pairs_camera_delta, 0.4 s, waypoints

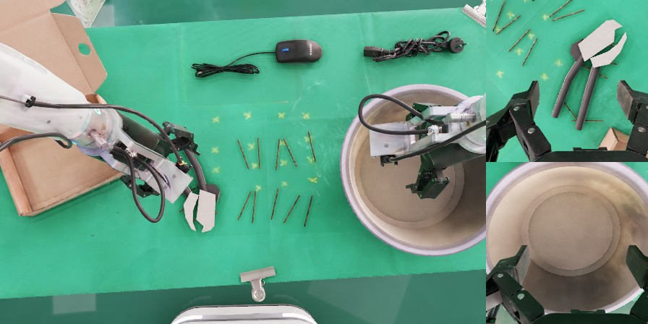R 288 -8 763, -1 16 99, -2 -99 16, 99. L -114 15 798, 35 25 90, -62 79 2, 82. Camera 953, 0 -16 -99

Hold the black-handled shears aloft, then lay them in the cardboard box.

R: position x=+0 y=+0 z=+0 rotation rx=-0.1 ry=+0.0 rz=+0.0 | L: position x=-5 y=+9 z=+116 rotation rx=+9.9 ry=-16.4 rz=+18.4 grip=+1
